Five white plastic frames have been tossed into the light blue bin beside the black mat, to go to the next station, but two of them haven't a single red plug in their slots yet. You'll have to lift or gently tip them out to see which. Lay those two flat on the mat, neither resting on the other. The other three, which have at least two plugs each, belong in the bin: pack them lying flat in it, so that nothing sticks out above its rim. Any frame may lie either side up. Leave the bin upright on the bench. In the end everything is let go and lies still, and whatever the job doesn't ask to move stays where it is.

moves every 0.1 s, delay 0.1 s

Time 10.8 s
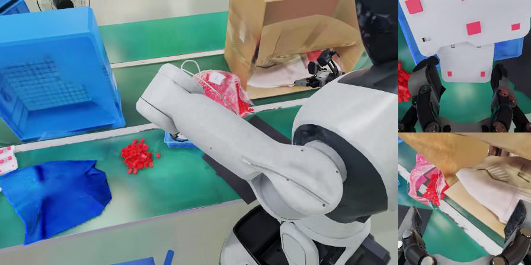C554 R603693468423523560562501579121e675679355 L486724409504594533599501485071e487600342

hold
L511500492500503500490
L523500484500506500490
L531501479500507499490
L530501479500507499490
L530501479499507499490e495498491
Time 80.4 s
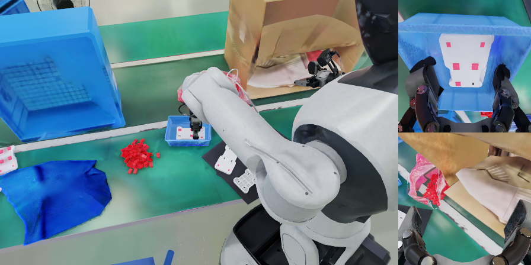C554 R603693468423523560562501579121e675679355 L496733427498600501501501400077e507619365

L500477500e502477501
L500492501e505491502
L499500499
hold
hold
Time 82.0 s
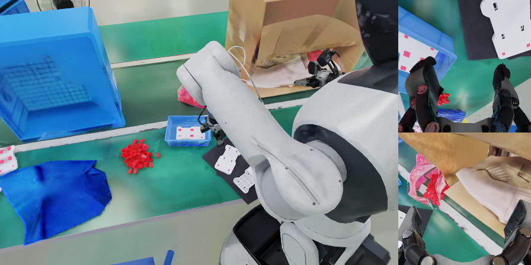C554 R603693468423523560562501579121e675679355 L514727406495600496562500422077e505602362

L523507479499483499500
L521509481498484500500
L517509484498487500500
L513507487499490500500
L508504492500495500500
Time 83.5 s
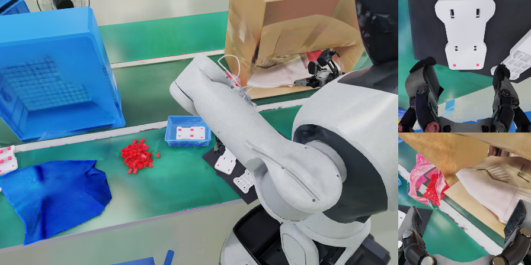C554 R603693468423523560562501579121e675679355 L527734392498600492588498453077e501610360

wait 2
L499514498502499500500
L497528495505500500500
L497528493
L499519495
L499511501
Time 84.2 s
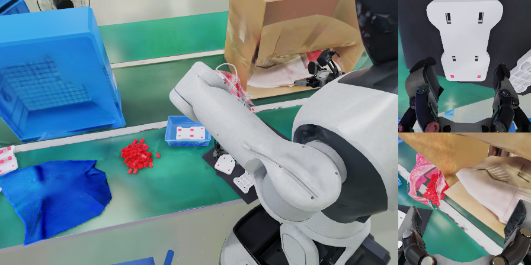C554 R603693468423523560562501579121e675679355 L527743390498600496589500453077e501614360

L499508500
L500505500500500500467
L501503500500500500467
L500501500500500500477
L500500500500500500478
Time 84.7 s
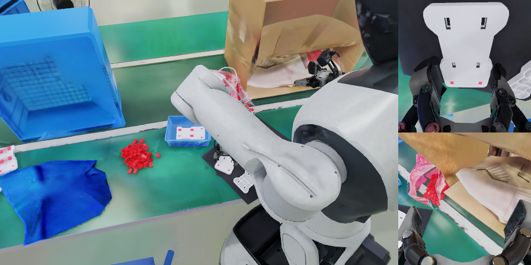C554 R603693468423523560562501579121e675679355 L526745390498600496589500454068e501615360

L500494500500500500478
L501488501
L500476502e491486492
L500468502e489480489
L501479502
L501492501
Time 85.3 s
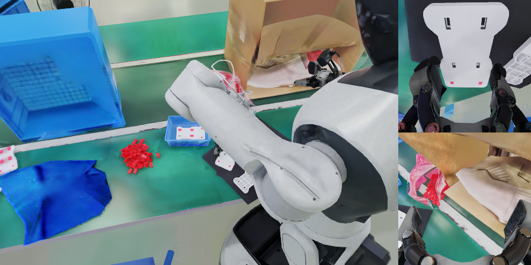C554 R603693468423523560562501579121e675679355 L527735391498600496589501454068e499611358

hold
hold
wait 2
L490494509500508500490
L479488518500515500490
L471485524501517501490
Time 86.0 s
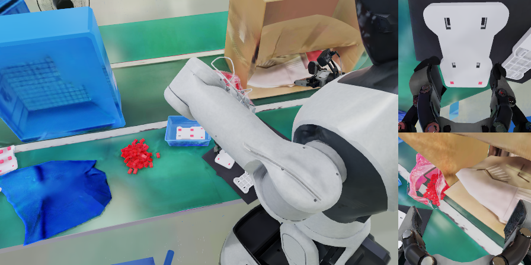C554 R603693468423523560562501579121e675679355 L522732395498600496581499441068e499607358

L472485523501517502490
L472485522501517502490
L473485522500517501490e496495496
L473485523500517501490e495498495
L474485523501516500490
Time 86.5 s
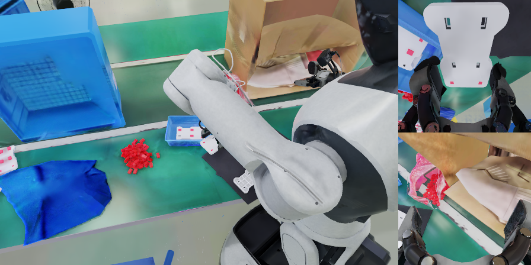C554 R603693468423523560562501579121e675679355 L509724406496600497557500418068e499603357

L475488523501516500490
L473490523501516501490
L473497521501517501490
L474503520501517500490
L475511519500516500490
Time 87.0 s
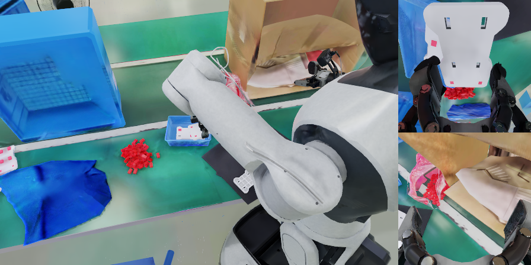C554 R603693468423523560562501579121e675679355 L498721417495600500530501405068e499606357

L475515520500516501490
L477519519500516501490
L477520518499516500490
L484526511499510500490
L491531506500504501490
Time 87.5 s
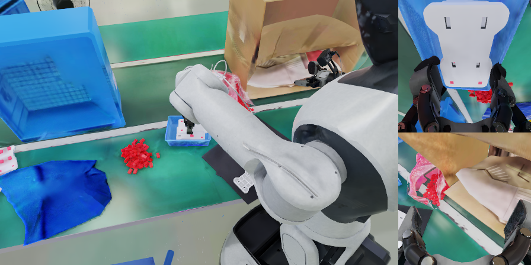C554 R603693468423523560562501579121e675679355 L487730427495600502503502400067e502618361

L498527500
L499519499
L499511500
L500508500e508504505
L500504500500500500514e508500505
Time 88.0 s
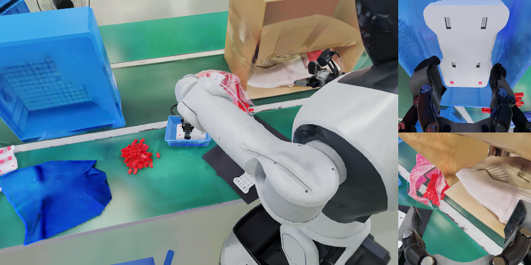C554 R603693468423523560562501579121e675679355 L488739427495600502502502400068e505626363

L497502499500501501510
L498500501500500501507
L500499500
L500480500
L500460500
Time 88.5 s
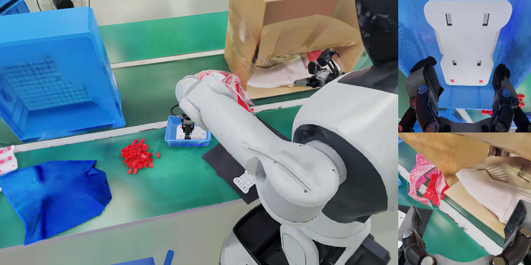C554 R603693468423523560562501579121e675679355 L488737427495600501502501400076e506622363

L498449502
L499449501e499453497
L500470501e503472499
L497489500
L500501497
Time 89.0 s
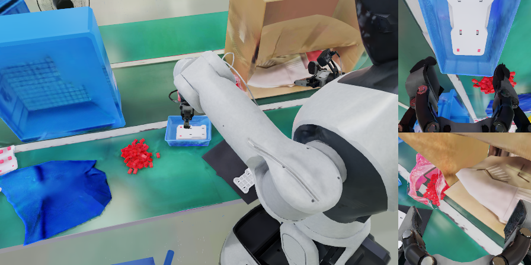C554 R603693468423523560562501579121e675679355 L487719428495600502502502400076e504607362

hold
hold
hold
hold
hold
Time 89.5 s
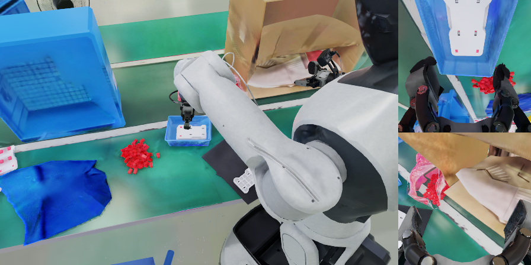C554 R603693468423523560562501579121e675679355 L487720427494600501502502400076e504607362

hold
hold
hold
hold
hold
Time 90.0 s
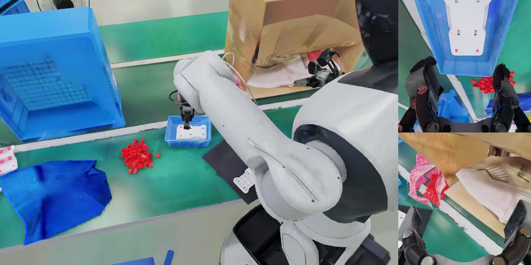C554 R603693468423523560562501579121e675679355 L487720427494600501502502400076e504607362

hold
hold
hold
hold
